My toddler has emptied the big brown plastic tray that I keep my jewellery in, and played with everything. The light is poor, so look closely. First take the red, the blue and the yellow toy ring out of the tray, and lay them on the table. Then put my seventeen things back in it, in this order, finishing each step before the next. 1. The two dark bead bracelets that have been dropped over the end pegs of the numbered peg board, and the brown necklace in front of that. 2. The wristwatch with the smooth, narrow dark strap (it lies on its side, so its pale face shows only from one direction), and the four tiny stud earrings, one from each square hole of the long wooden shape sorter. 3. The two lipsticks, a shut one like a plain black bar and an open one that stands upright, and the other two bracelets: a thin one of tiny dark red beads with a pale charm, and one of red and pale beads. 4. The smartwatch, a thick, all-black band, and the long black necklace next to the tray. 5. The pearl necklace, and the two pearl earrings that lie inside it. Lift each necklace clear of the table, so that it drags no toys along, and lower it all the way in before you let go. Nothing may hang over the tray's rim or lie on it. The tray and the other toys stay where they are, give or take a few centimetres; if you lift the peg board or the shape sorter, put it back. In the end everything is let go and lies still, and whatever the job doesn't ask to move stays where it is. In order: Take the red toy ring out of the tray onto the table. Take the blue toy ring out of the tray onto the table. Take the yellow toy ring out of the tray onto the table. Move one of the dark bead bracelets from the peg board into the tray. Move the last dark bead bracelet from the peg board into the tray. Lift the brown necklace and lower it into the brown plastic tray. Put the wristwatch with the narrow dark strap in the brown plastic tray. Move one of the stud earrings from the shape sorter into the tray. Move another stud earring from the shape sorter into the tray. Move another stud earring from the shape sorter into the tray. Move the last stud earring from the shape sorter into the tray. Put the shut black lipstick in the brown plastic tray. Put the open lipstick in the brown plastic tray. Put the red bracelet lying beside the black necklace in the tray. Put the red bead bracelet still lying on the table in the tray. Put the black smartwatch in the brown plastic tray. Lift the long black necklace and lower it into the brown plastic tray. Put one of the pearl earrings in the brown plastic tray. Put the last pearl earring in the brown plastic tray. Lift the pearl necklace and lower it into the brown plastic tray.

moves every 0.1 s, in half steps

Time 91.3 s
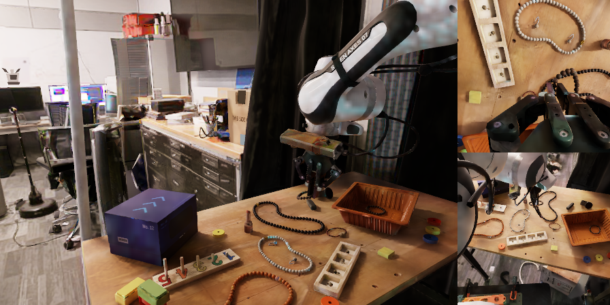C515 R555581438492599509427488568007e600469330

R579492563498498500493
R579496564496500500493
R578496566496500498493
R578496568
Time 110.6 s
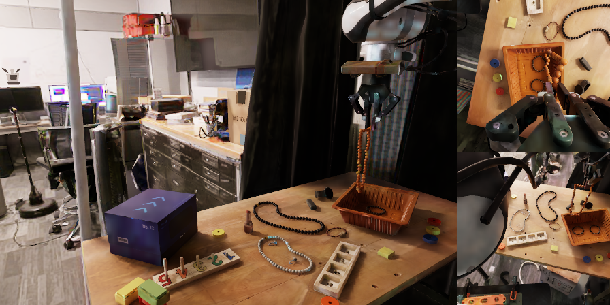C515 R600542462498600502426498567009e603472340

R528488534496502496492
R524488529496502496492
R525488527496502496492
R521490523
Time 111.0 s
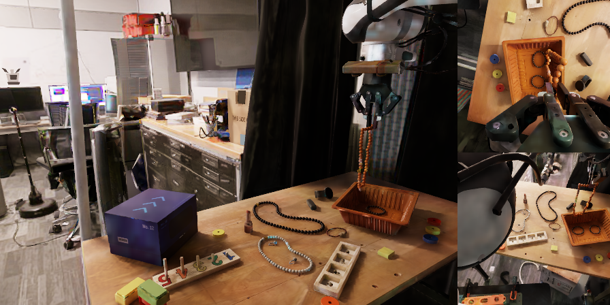C515 R603542465499600501426498567009e602474344

R521490521
R521492521
R519490519
R515490515
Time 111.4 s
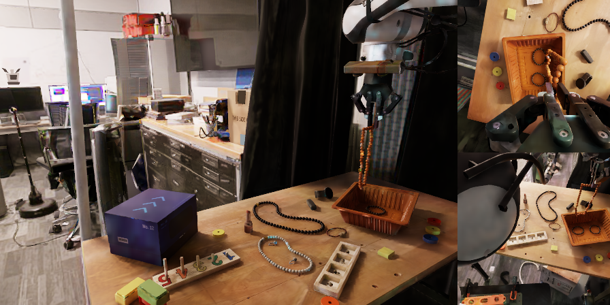C515 R604542467499600501426498568009e601475345

R511490511
R510492509
R510492507
R510492507
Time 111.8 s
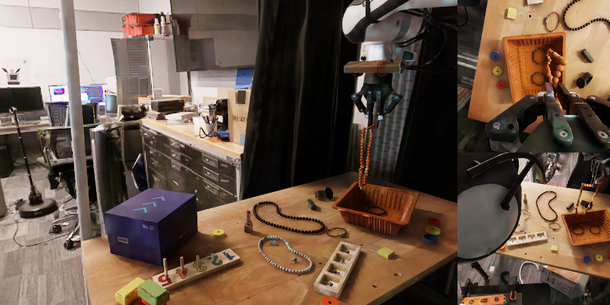C515 R605542467499600501426499568009e601475346

R508492508
R506494506
R504498504
hold
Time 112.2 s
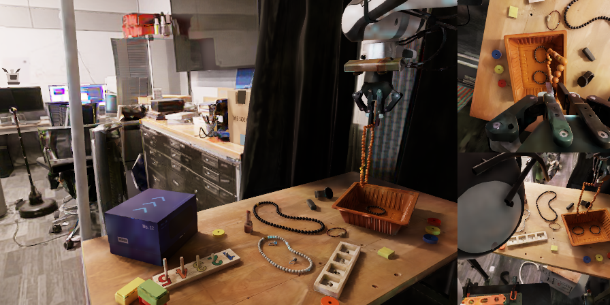C515 R606541468500600500426500568009e600476348

hold
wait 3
R498520498
R498540498
R498570498
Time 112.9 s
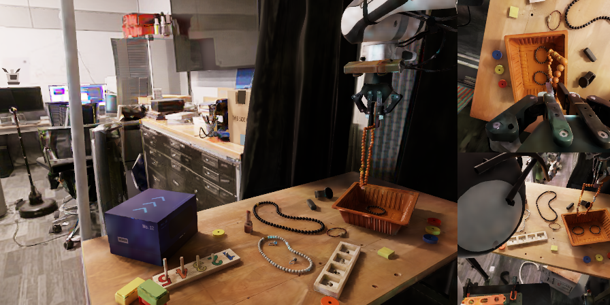C515 R606543468501600499426501568009e600477349

R498592500
R498606502502502500492
R498610500
R503604510
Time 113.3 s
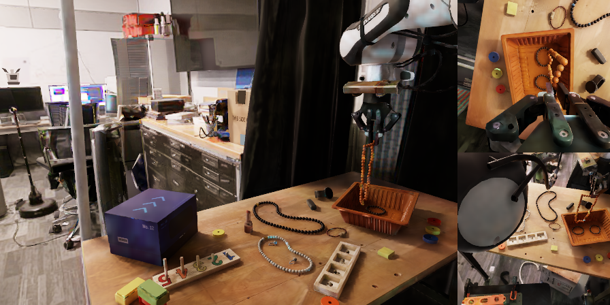C515 R607557469501600498427502569009e599478351

R511598521
R522586537
R533578550
R539574558
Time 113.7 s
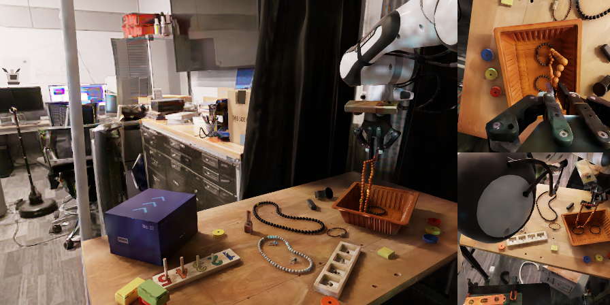C515 R611570473500600498427502569009e598482356

R540570566
R540568572
R538568574
R540570576
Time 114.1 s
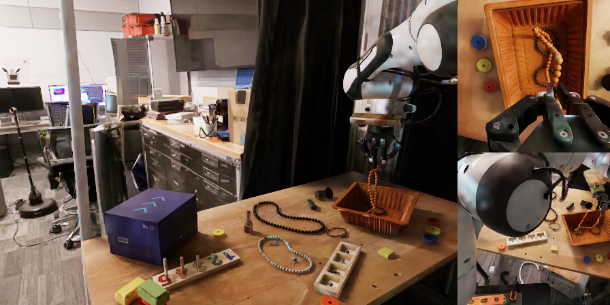C515 R617580480500600498428501569009e598489365

R540570576
R545572557
R548574537
R532574504
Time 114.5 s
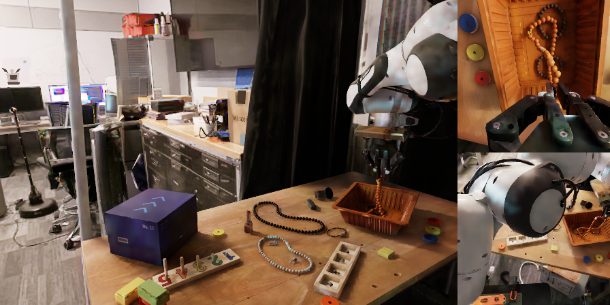C515 R625591486500600498427502569009e600496372

R511572479
R482568459
R461564446
R459544450
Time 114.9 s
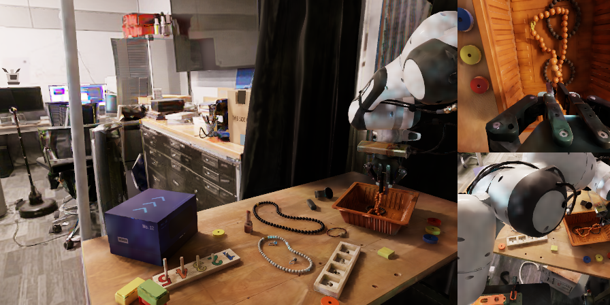C515 R626602483501600498427503569009e599498373

R455534447
R457526448
R461522448
R465518452
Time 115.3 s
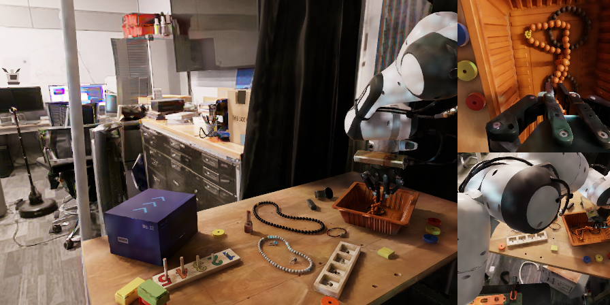C515 R622608479501600498427503568009e597496372

R468514456
R470514460
R470516462
R472520464
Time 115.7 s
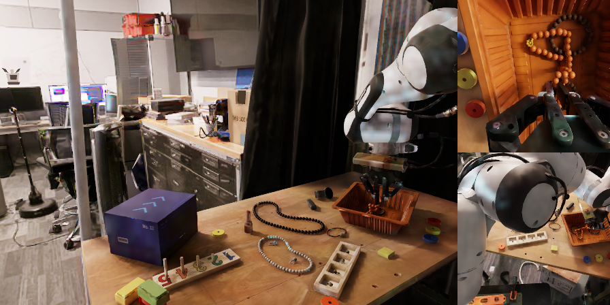C515 R620608477501600499426501568009e596494370

R474522462
R476526461
R476530461
R478530461
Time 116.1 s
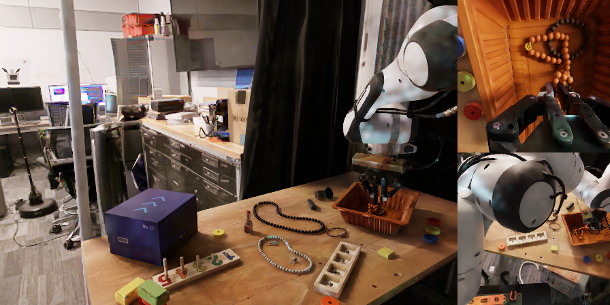C515 R618608476500600500426500567009e596493369

R480530461
R482530461
R484532461
R484532461
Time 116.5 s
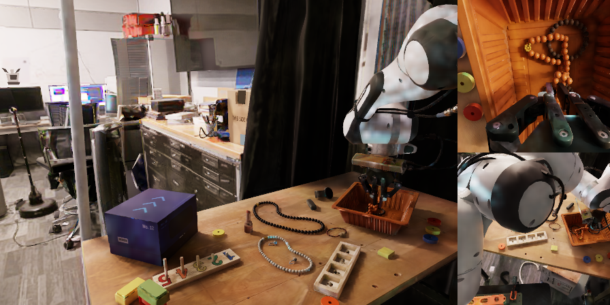C515 R618608476500600501426500568009e596493368

R484532463
R484532463498502500522
R482530463498502500522
R482530463498502500521
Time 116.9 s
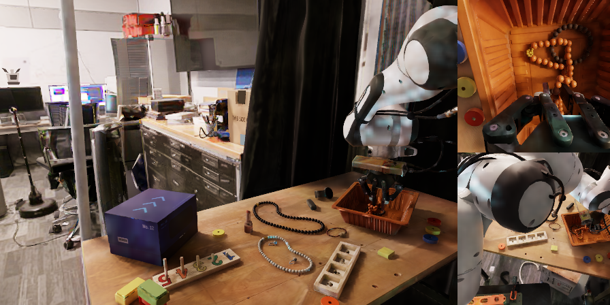C515 R618611473500600499426501568022e596493368

R485518477500502500512
R489504487
R492494494
R496490496
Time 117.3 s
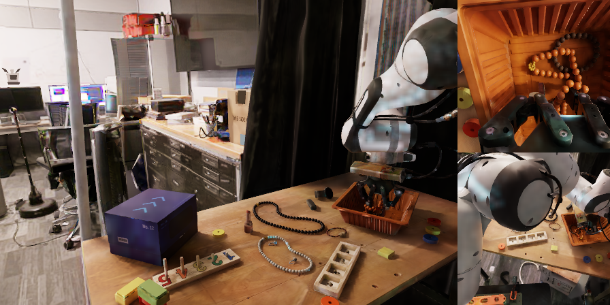C515 R616613471500600499427501568030e595492368

R500488496
R502492498
R502496498
hold
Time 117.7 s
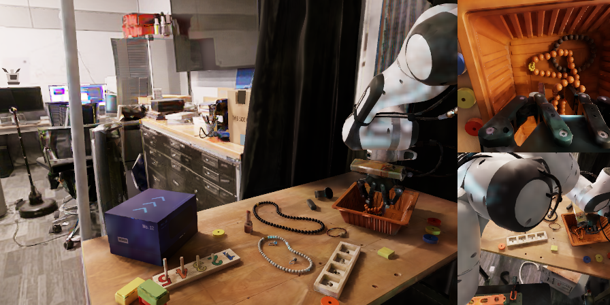C515 R616612471500600500427500568030e596491367

R504504500
R504504502
R504502502
R504502502
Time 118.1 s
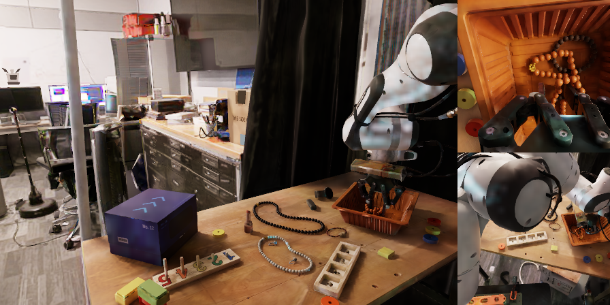C515 R616612471500600500427500568030e596491367

R504502502
R504502502
R504502502
R502502502
R502502502
R502502504
R502502504
R502502504
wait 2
R500500504
R500500504
hold
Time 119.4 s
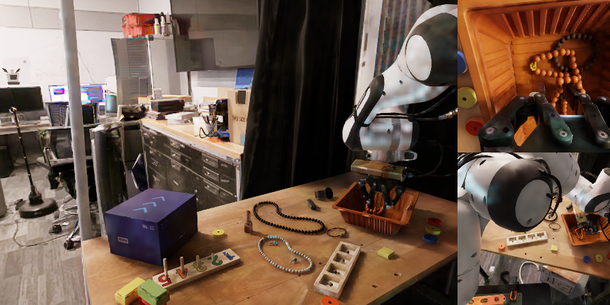C515 R616612471500600500427500568030e596491367

hold
hold
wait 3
R498474498
R498448498
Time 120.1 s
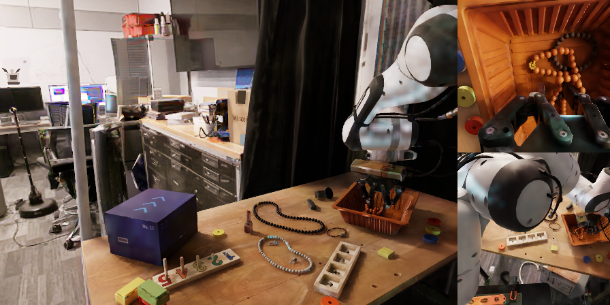C515 R616611472500600500427500568030e596491367

R489420489
R481398477
R460404458500502502536
R443418441500504502536
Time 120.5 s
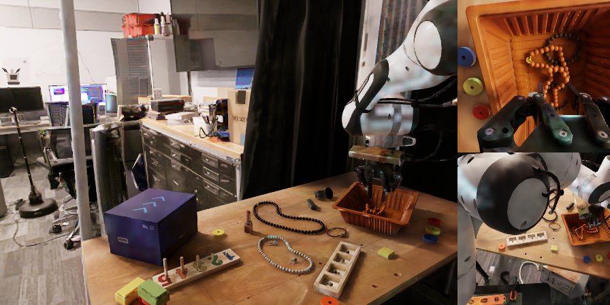C515 R614600472501600501427500569037e596487362

R426450424498504502533
R419476409498504502525
R419492403498504502516
R423498404498504502507
